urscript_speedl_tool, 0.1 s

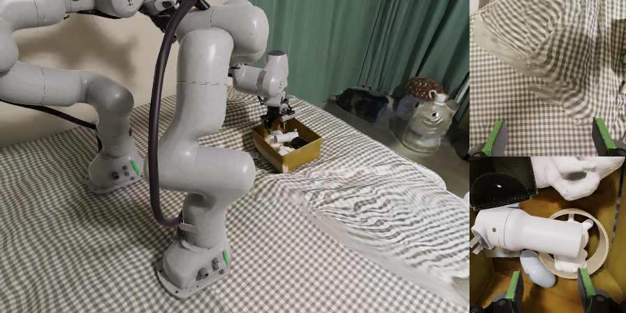R 176 726 1086, 9 99 5, -88 11 -47, 59. L -209 395 1184, 36 86 36, 65 4 -76, 87. Camera 808, 0 63 78, 100 1 0

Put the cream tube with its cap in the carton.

speedl(in_tool([-0.002, 0.000, -0.006, 0.00, 0.00, 0.00]), a=5) # right
rq_move(81) # right
speedl(in_tool([0.000, 0.000, 0.000, 0.00, 0.00, 0.00]), a=5) # left
rq_move(1) # left
